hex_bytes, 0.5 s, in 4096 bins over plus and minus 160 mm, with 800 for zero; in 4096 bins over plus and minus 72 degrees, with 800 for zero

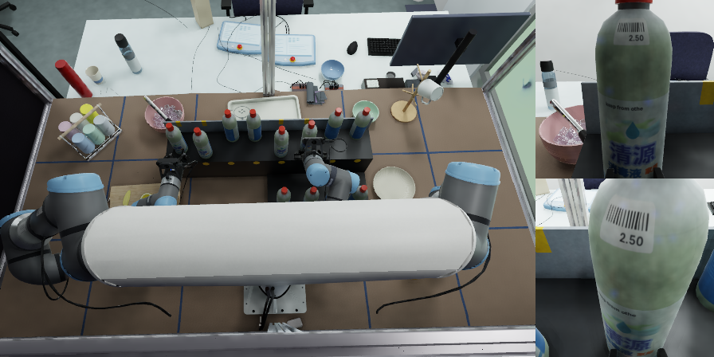R 163 1281 671, -1 71 70, 100 0 2, 37. L -405 1280 664, -2 34 94, 100 1 2, 37. Camera 1496, -1 92 39, 100 1 0

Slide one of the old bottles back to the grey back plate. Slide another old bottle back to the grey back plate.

92280892280080080095A87E7FC97480080080094B
